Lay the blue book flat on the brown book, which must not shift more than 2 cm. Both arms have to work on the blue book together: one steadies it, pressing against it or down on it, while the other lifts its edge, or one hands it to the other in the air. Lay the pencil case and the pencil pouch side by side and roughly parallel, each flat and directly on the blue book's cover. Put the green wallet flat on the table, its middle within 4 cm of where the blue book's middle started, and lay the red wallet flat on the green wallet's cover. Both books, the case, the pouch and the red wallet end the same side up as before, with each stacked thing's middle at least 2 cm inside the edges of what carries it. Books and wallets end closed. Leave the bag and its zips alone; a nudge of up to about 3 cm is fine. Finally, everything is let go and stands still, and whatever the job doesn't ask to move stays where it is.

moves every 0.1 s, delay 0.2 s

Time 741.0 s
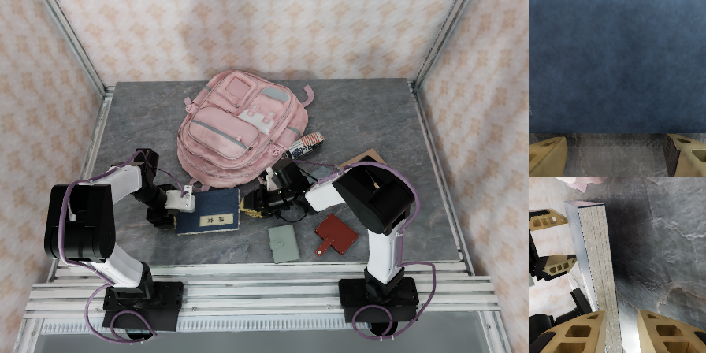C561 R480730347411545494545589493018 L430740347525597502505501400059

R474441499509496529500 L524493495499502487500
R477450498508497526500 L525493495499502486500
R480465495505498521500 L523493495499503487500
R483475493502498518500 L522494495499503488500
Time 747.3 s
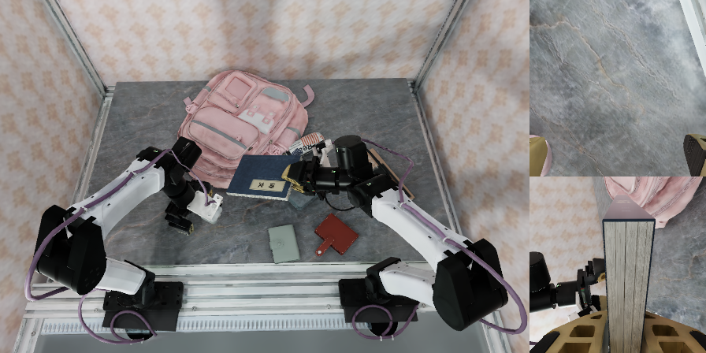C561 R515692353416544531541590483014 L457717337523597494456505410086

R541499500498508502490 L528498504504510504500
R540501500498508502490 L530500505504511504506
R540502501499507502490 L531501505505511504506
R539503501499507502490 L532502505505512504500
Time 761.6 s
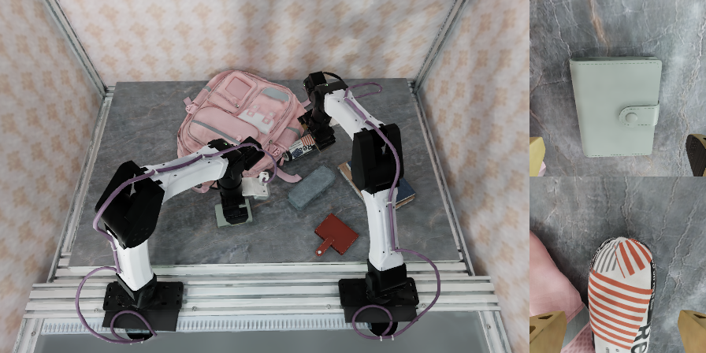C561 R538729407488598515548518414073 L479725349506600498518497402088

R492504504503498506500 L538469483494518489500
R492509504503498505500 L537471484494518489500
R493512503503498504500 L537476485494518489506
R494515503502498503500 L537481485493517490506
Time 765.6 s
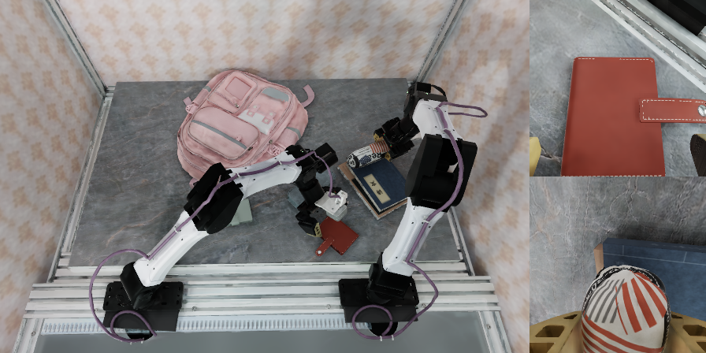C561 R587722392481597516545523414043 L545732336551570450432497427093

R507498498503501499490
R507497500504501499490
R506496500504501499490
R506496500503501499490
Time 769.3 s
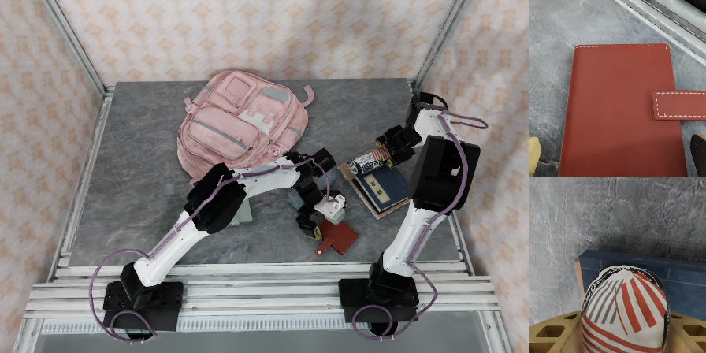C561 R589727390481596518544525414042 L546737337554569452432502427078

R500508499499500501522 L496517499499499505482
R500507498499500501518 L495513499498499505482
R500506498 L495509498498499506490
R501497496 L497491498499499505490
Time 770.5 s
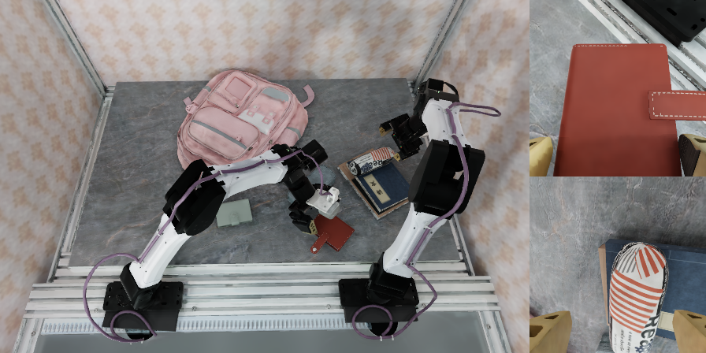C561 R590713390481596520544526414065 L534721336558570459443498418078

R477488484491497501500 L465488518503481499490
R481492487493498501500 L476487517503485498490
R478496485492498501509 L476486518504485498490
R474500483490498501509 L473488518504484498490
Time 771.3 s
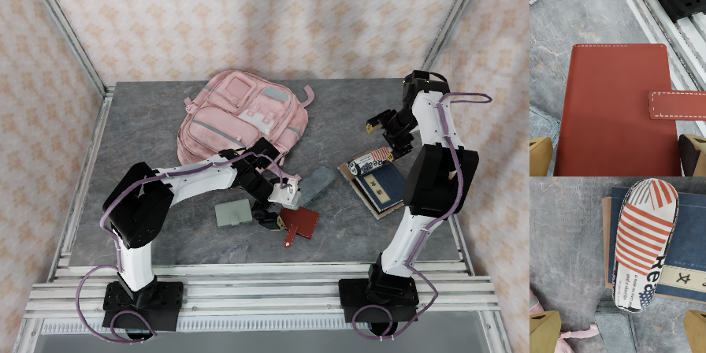C561 R577708386479597510552520417081 L511718339566571476469497405078

R468506481490498500506 L461498519503481499490
R468507482490498500506 L461501518503482499490
R469509481490498500500 L461502518504482499490
R469514480489498500500 L460503519504482499490
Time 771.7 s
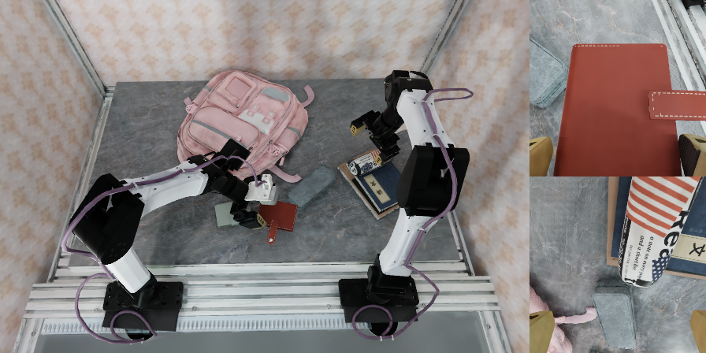C561 R567707384479598505556516419089 L498718341570571488485497401078

R470517479488498500500 L460504519504481499490
R470520478487498500500 L461504520505481499490
R469526476486497500500 L461507520506481499490
R467531475485496500500 L461509522507480499490
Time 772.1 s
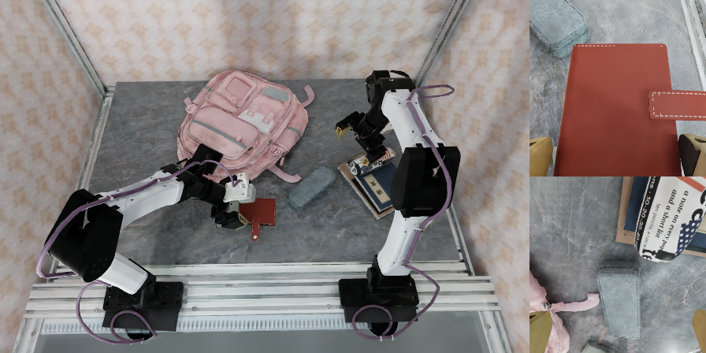C561 R557708382478598502560515421089 L484720343571571500503497400078

R472531476485497500500 L468507521506483499490
R475533480486498500500 L478514517505488500490
R480536483486499499500 L487519513503493500490
R482539485486500499500 L490523509502496501490
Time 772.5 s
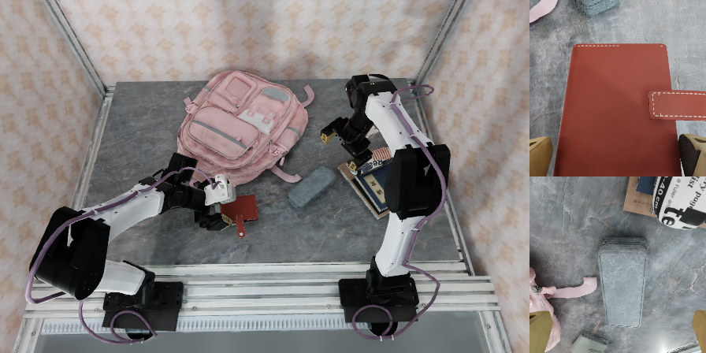C561 R549710378479598497565512425089 L473724346570570513519499402078

R483538487487500499500 L490523509501497501490
R487532489489500500500 L493517509502498501490
R489531489490500500500 L496511508503499501490
R490532489490500500500 L499508507
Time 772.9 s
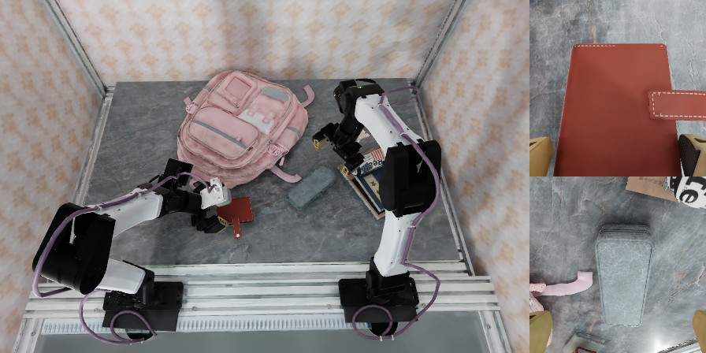C561 R545714376480598491567507426089 L470730346569571514522497402078

R489534488489500500500 L499508507
R489534488489500500500 L498509505
R490533488489500500500 L498509504501499501490
R490532488490501500500 L498509504
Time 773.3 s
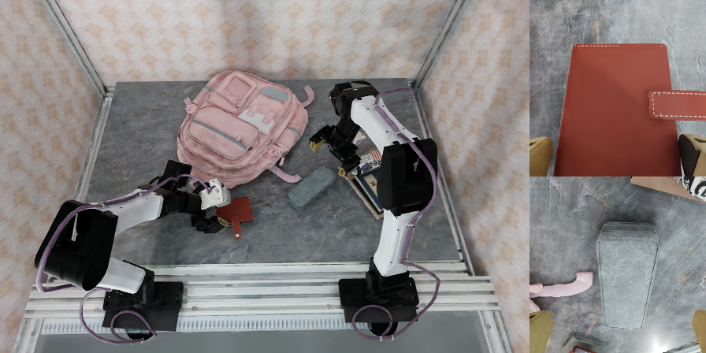C561 R543716376480597490568506427089 L470731346569571515522499402078

R490532488490501500500 L498509505
R491530488490501500500 L498508505
R492528488490501500500 L498507505
R494526488490501500500 L498506505
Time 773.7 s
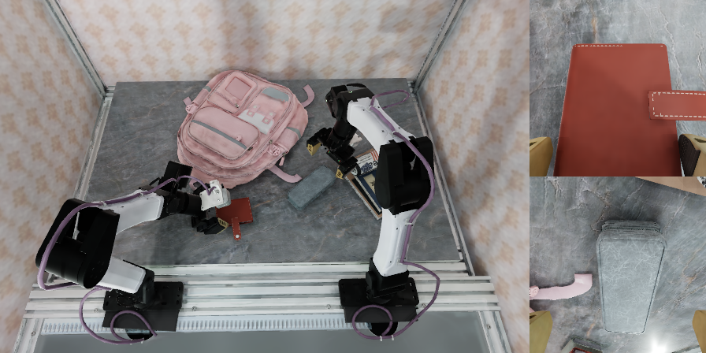C561 R542719376480597489568506427089 L470732346569571515522499402078

R495525488490501500500 L498506504
R495525487490501500500 L498505504
R495525487490501500500 L498503503
R495521488491501500500 L498501503
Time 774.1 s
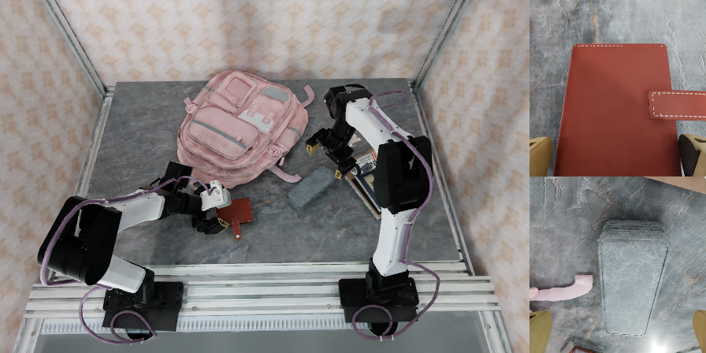C561 R541720376481597488568505427089 L470733346569571515522499402078

R496512493495501501500 L498501502
R497503498
hold
hold
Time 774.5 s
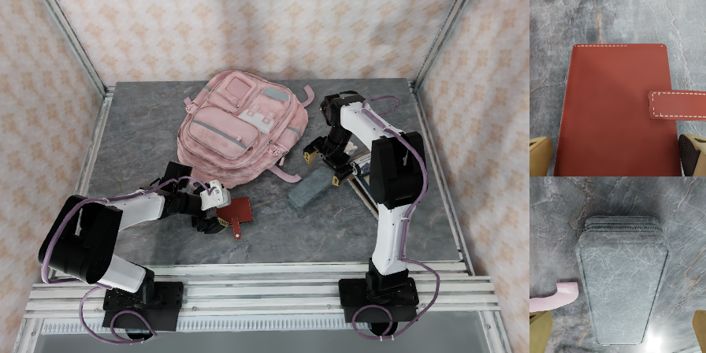C561 R540725373480596481567499426089 L469733347569571516522500403078

hold
hold
R503497503505502493500 L500500500499500500518
R504495506511504487500 L500500500499500500518
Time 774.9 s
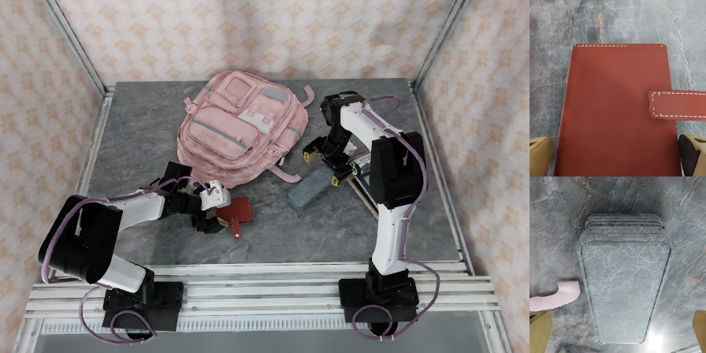C561 R540725373480596481567499426089 L469733347569571516522500403078

R502497501513503484500 L500499500499500500514
R501495499515502484500 L500498500
R504493503514502488500 L500483499
R506494509512502492500 L501468499
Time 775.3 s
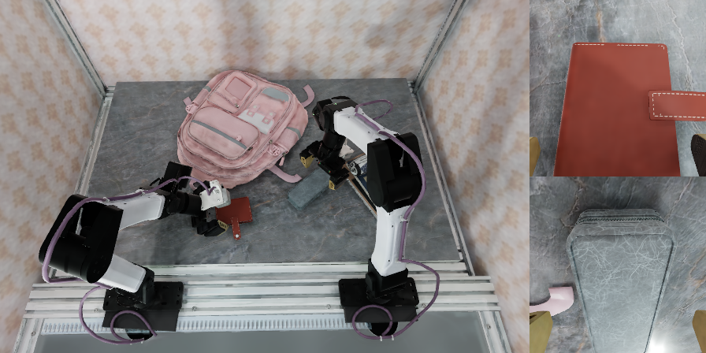C561 R537728370491598486567495426089 L469733347569571516523500403094

R508495512509502495500 L501464500
R508501511508501496500 L501457498499500500500
R507506509507501497500 L498461490495500502500
R507515508506500497500 L497460489494500502500
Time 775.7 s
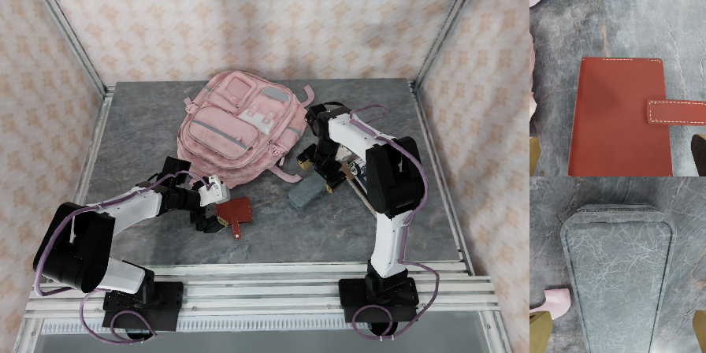C561 R537730370493599490566497425089 L470724348569571516523501403094

R506520509506500497500 L498457492497500501500
R506519509505500497500 L499460495
R506518508504500496500 L500463496499500500500
R507512508503500496460 L499471496
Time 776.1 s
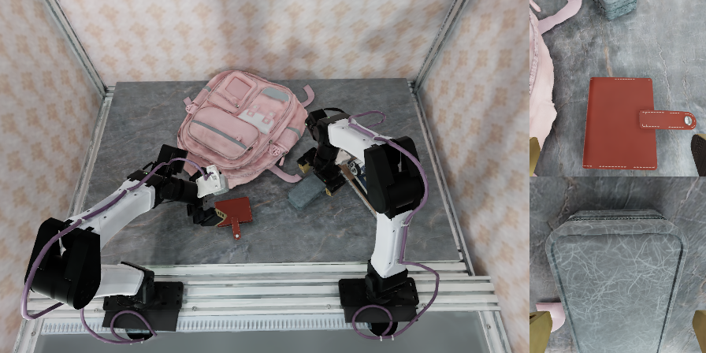C561 R538735370492599492566499424089 L470713348569571516522500403094

R507507507503500496460 L499477495
R507504506503500496470 L499483494
R508504505502500496482 L499486495
R508504505502500496482 L500487497
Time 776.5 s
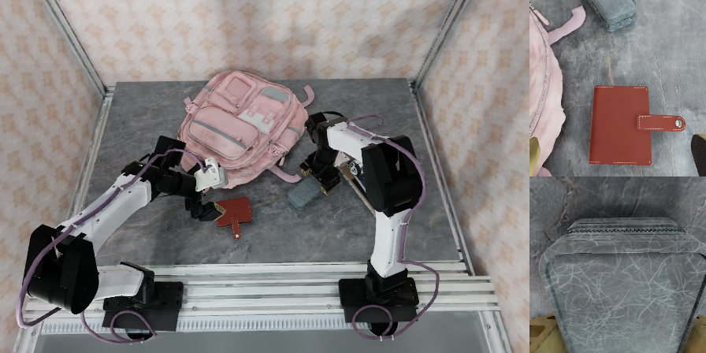C561 R537737371492599492566499424061 L470709348568572515522499403094

R508503505502500496482 L500487498
R508503505502500496490 L501487499
R508502504502500496490 L501486499
R508487504502500496490 L501488500
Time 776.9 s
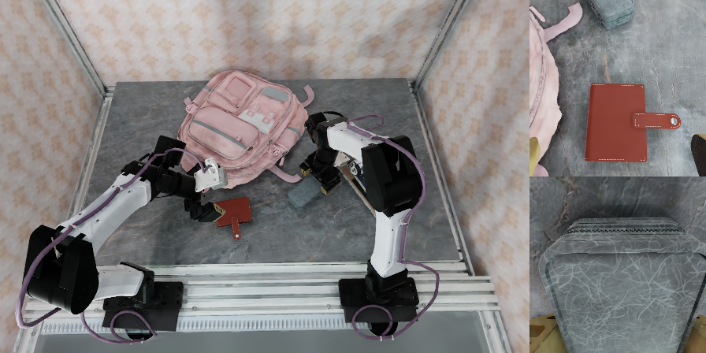C561 R537737371492599492566499424061 L469709347568572514522498403094

R507472503502500496490 L500493499
R507465504502500496490 L500499498
R509453499500500496490
R509444491497499498490
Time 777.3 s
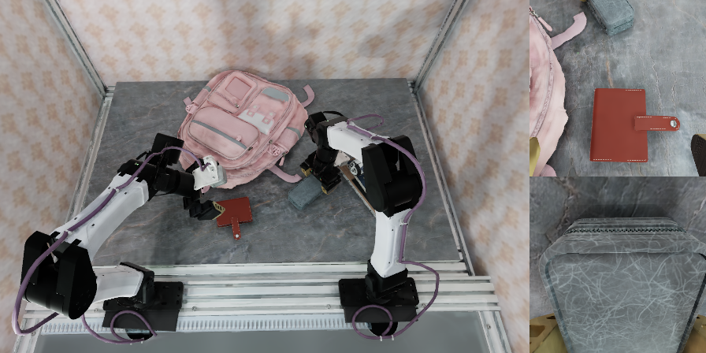C561 R539734372496600494566498425061 L469705347568571515522499403094

R510437483495499499490
R508444482495499500490
R518447484497500501490
R528451486498501502490
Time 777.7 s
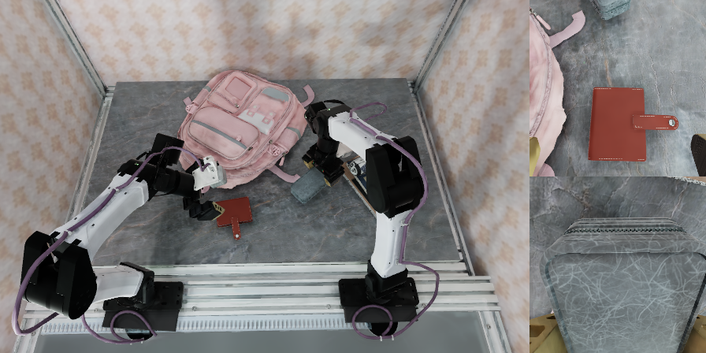C561 R540725372499600493566495425061 L469705347568571515522499403094

R534451489499502502490
R537449491501502503490
R536451491502501503490
R536454489501501503490
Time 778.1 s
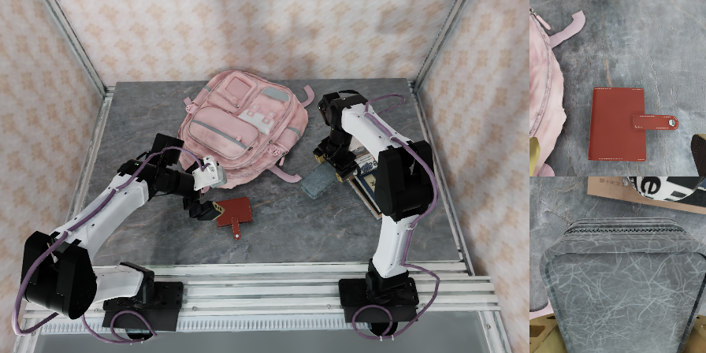C561 R549717372499600491562494422061 L469705347568571515522499403094

R539460489502501503490
R541464490502501503490
R541467490503501503490
R540474491504501502490
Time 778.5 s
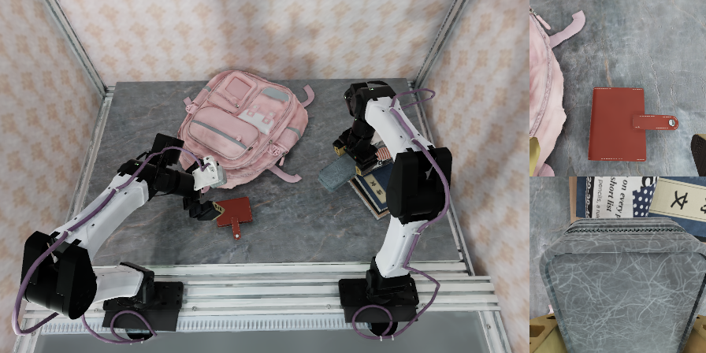C561 R562711372497600493558496418061 L469705347568571515522499403094

R539479492505501502490
R539484493505501502490
R539493493505501502490
R538500495505501501490
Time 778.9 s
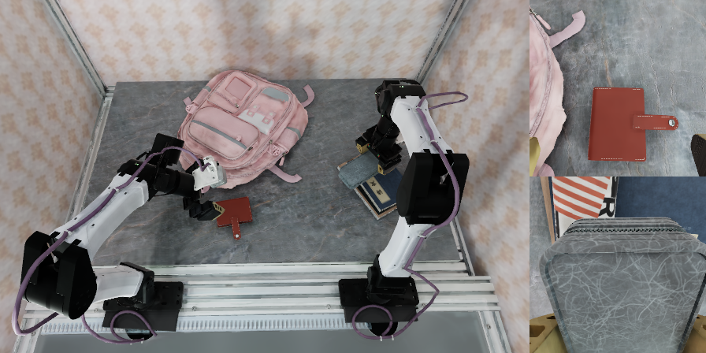C561 R579709371497600494552497415061 L469705347568571515523499403094

R536504498506501501490
R524498501506500501490
R523503503506500501490
R524508502506501501490
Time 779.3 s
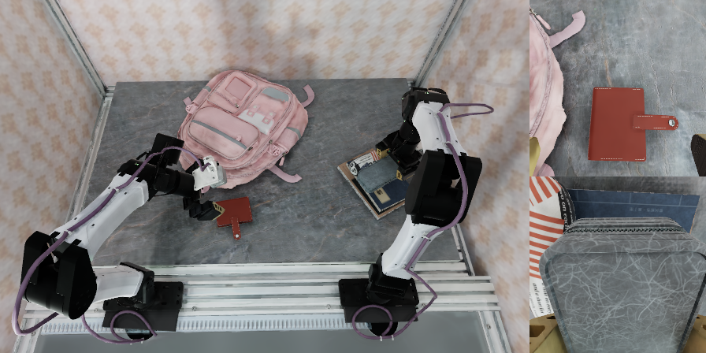C561 R590713370497600495548498412061 L469705347568571515523499403094

R527514501505502501490
R523511501504502501490
R513512502503500502490
R504514501502499502490
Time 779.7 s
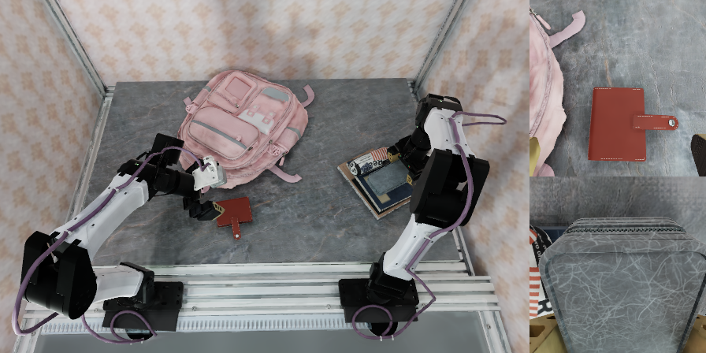C561 R598718369497600498544499410061 L469705347568571515523499403094

R501514499500499503490
R501512499
R502508500
R501506499
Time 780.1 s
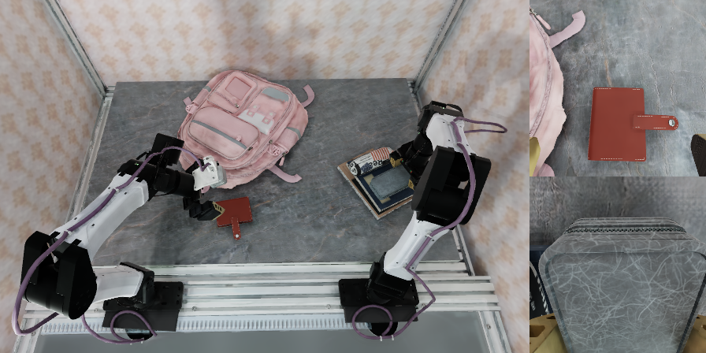C561 R599723369497600496544498410061 L469705347568571515523499403094

R500504499501499503490
R499504500
R499505499
R498505498
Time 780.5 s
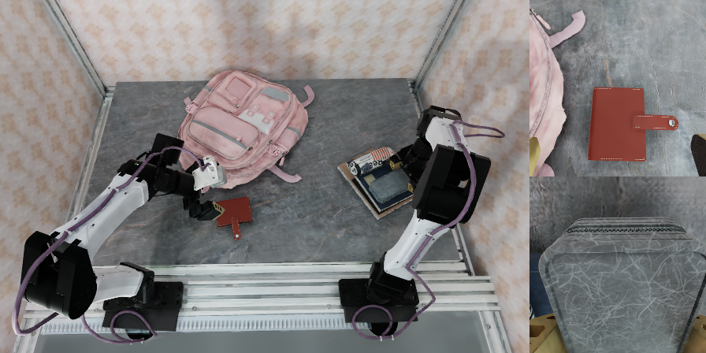C561 R599726368497600496543498410061 L469705347568571515523499403094

R498502499
R499498501
R499497502
R499497502
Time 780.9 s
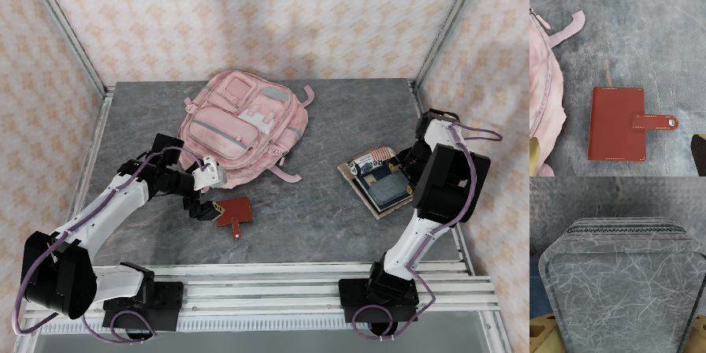C561 R599728367496600495543497410061 L469706347568572515523499403094

R499497502
R499497502
R499497502
R498497502
R497497502
R496497502
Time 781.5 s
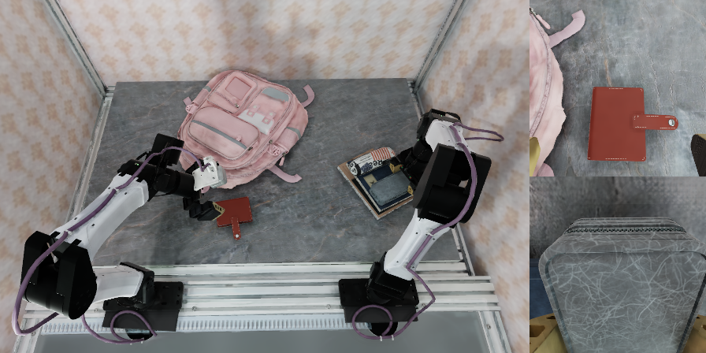C561 R600728367496600496544498410061 L469706347568572515523499403094

R497497502
R498497501
R499498501
R499498501
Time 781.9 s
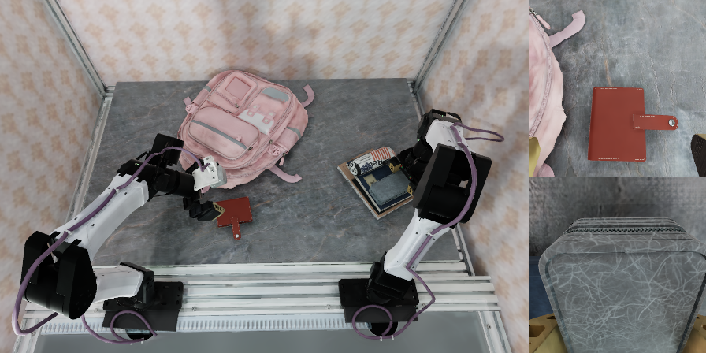C561 R599728367494600496544499410061 L469706347568571515523499403094

R500498500
R500498500
R497499499
R494500498
R493502497
R494505496
R494504496499501500514
R494502498500501499512
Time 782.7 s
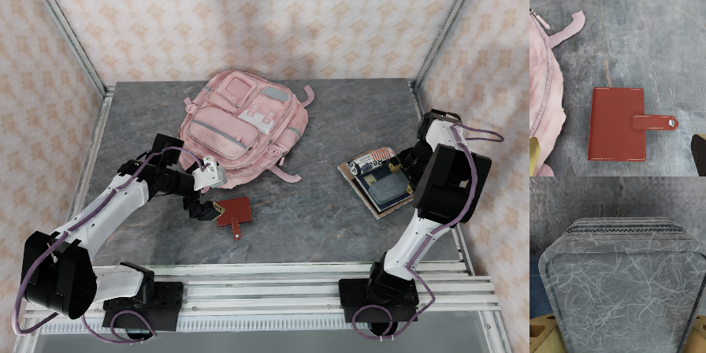C561 R599729367494600496544499410061 L469706347568571515523499403094

R495501498500501499511
R495501498
R495478497
R495455497
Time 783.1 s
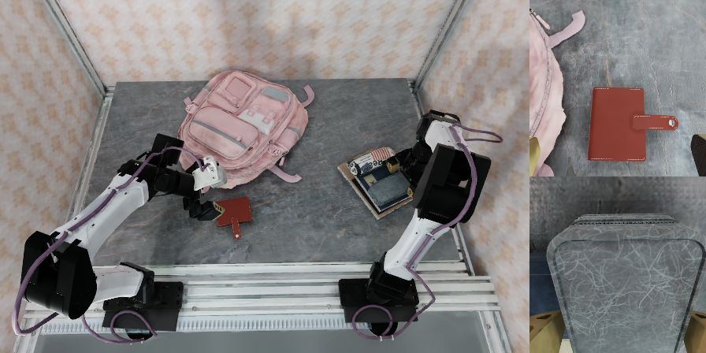C561 R599729367494600496544499410072 L469706347568571515523499403094

R490438482498500500521
R486430466496500501521
R482438454495500501515
R482446453496501501505
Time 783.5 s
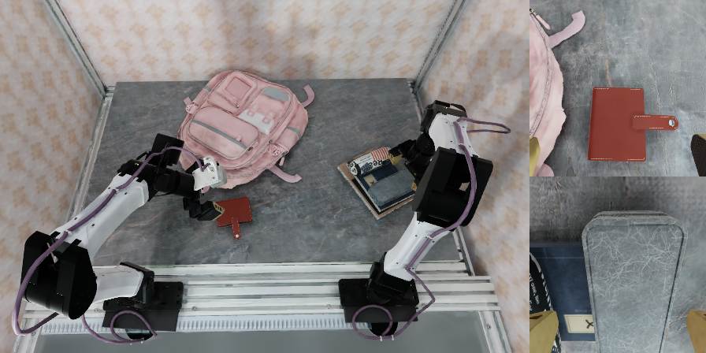C561 R598715367495600499544502410092 L469706347568571515523499403094

R487466466496501501500
R491481478497501501500
R495493487496501501500
R497497491497501500500
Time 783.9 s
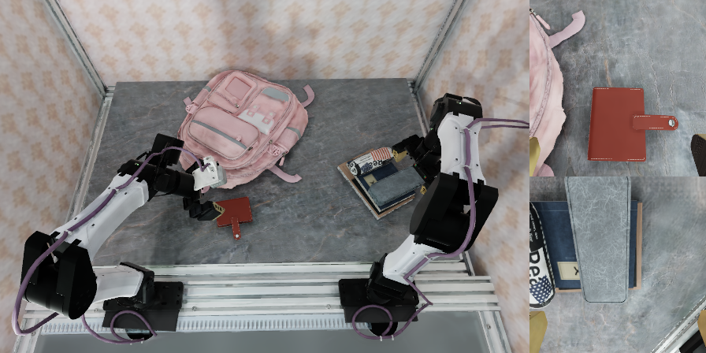C561 R595702357495600499544501410096 L469706347568571515523499403094

R497497493
R497497493
R498497494
R498497496
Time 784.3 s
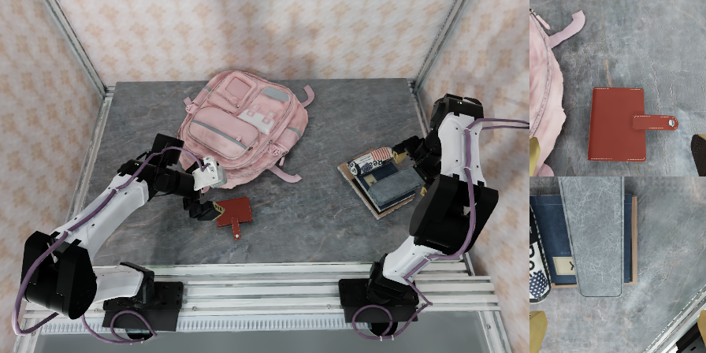C561 R594702356494600497544500410096 L469706347568571515523499403094

R498497498
R499498499
hold
hold
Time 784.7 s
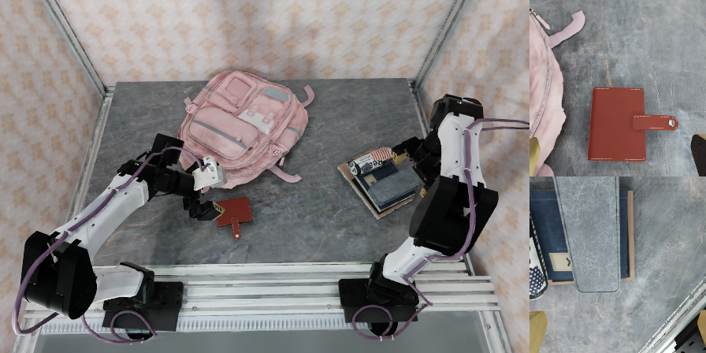C561 R593702355494600496543499410096 L469706347568571515523499403094

hold
hold
hold
hold
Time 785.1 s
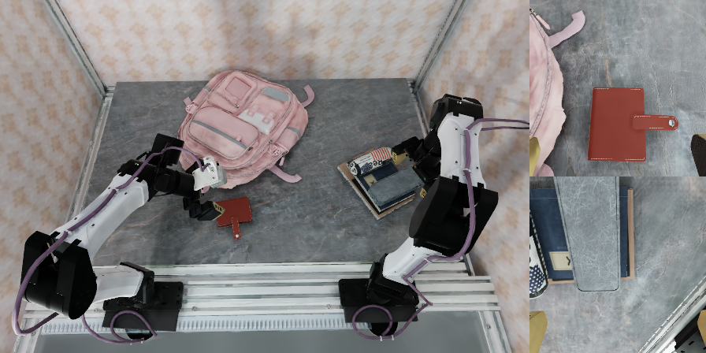C561 R593701355494600496543499410096 L469706347568571515523499403094

hold
hold
hold
hold
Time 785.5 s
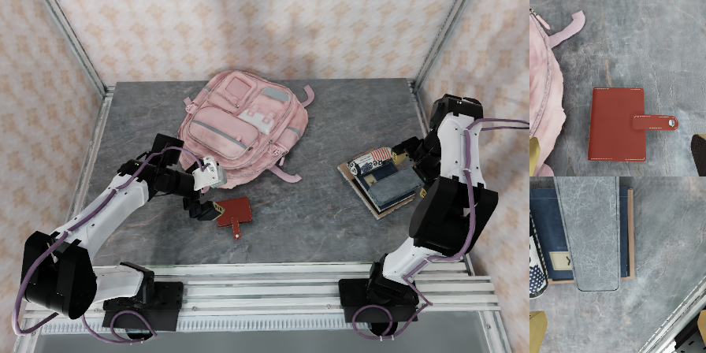C561 R593701355494600496543499410096 L469706347568571515523499403094

hold
hold
hold
hold
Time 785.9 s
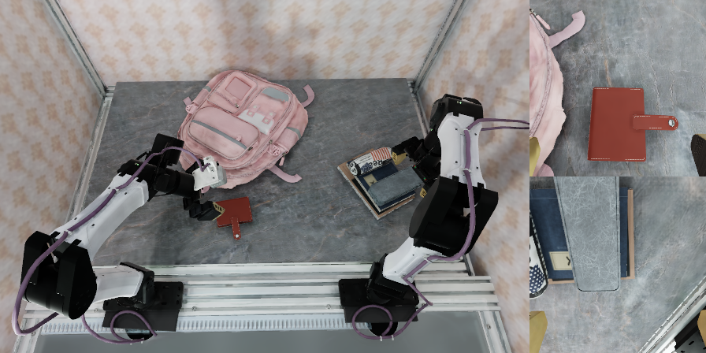C561 R593701355494600496543499410096 L469706347568571515523499403094

done
